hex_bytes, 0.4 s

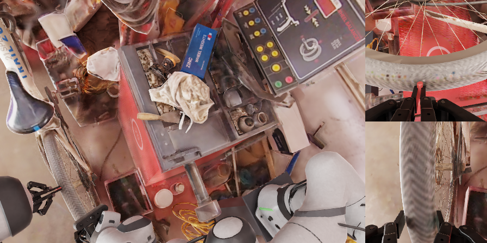R -120 1158 -22, -44 87 23, 77 23 59, 52. L -229 1070 99, 73 48 49, -48 -15 86, 7. Camera 924, 22 91 35, 97 -23 0

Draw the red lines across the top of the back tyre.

8037FB803800800800E1274C7F9841800800800FEC
